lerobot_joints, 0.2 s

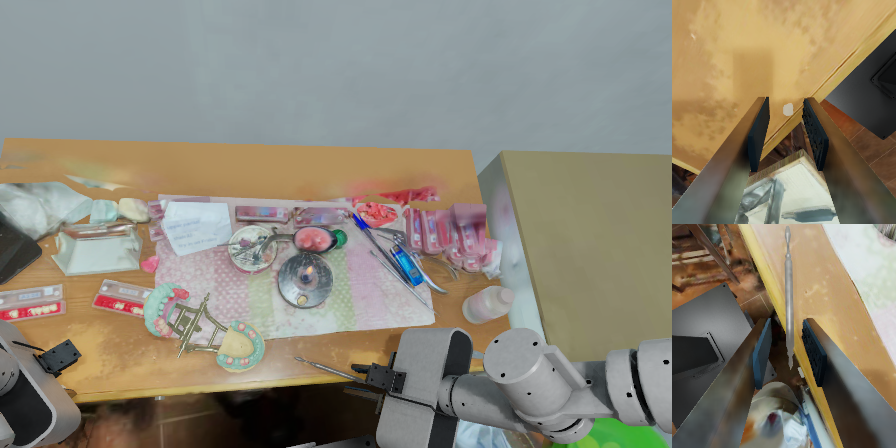R joints 7 99 -59 -85 52 10 75, 402 -142 17, 23 40 -89, 88 -48 0, 25. L joints -133 -80 153 -82 -41 95 -2, 466 267 17, 0 1 -100, -84 -55 0, 27. Camera 382 29 733, 35 -23 -91, -18 -97 18
{"right_j1.pos": 6.7, "right_j2.pos": 99.5, "right_j3.pos": -59.2, "right_j4.pos": -85.5, "right_j5.pos": 51.8, "right_j6.pos": 10.1, "right_j7.pos": 75.0, "right_grip.pos": 27, "left_j1.pos": -132.6, "left_j2.pos": -80.2, "left_j3.pos": 153.4, "left_j4.pos": -82.3, "left_j5.pos": -41.5, "left_j6.pos": 95.4, "left_j7.pos": -2.0, "left_grip.pos": 29}

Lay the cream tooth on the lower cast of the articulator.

{"right_j1.pos": 6.3, "right_j2.pos": 99.2, "right_j3.pos": -59.0, "right_j4.pos": -85.4, "right_j5.pos": 51.5, "right_j6.pos": 10.4, "right_j7.pos": 74.8, "right_grip.pos": 28, "left_j1.pos": -131.2, "left_j2.pos": -81.6, "left_j3.pos": 151.1, "left_j4.pos": -81.9, "left_j5.pos": -39.4, "left_j6.pos": 96.9, "left_j7.pos": -1.0, "left_grip.pos": 29}
